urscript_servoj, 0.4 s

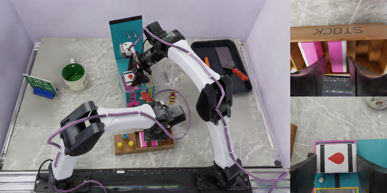R joints 32 128 127 -66 -51 -63, 366 47 197, -20 79 -58, 97 25 1, 65. L joints -67 115 85 -55 -15 -72, 161 -43 55, 27 1 -96, 9 -100 1, 37. Camera -174 22 975, 50 -3 -87, -2 -100 3
servoj([0.5503, 2.2412, 2.2168, -1.1499, -0.8856, -1.0916]) # right
rq_move(72) # right
servoj([-1.1742, 2.0112, 1.4919, -0.9588, -0.2705, -1.2576]) # left
rq_move(151) # left

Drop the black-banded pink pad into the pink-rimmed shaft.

servoj([0.5531, 2.2232, 2.1329, -1.0834, -0.8811, -1.0947]) # right
rq_move(186) # right
servoj([-1.1702, 2.0365, 1.4911, -0.9442, -0.2747, -1.2621]) # left
rq_move(153) # left
